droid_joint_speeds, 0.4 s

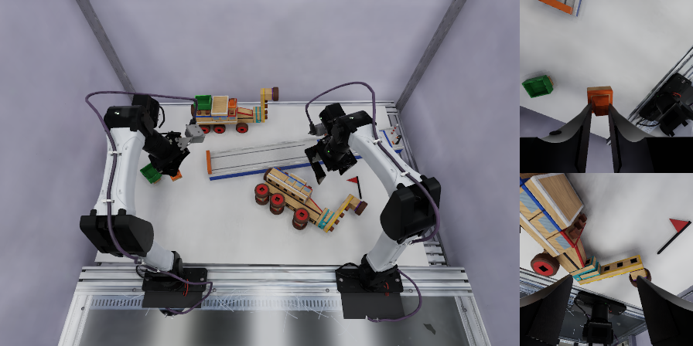R joints 20 98 92 -74 -3 -5, 296 -189 162, 14 11 -98, 43 -90 -4, 79. L joints 1 89 101 -94 18 59, 266 288 246, 16 -30 -94, -86 -51 2, 19. Camera -173 15 960, 51 2 -86, 1 -100 -2

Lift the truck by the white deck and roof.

[0.47, 0.17, 0.02, 0.33, -0.05, -0.41, 0.05, 0.00, 0.00, 0.00, 0.00, 0.00, 0.00, 1.00]
